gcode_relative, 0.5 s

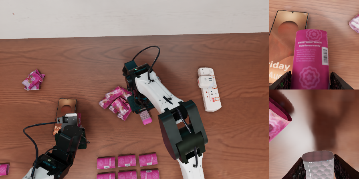R 356 -91 50, -14 -6 -99, 33 -95 1, 34. L 281 174 76, 71 3 -71, 3 -100 -1, 42. Camera 53 -43 920, 42 -2 -91, -3 -100 0

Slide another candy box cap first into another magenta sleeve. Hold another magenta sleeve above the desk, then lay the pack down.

T1 G91 G1 X-38.3 Y16.5 Z5.0 A-1.3 B0.3 C-47.7 S31.0
T2 G91 G1 X-57.9 Y-108.1 Z16.9 A-0.5 B-1.1 C-34.0 S36.4
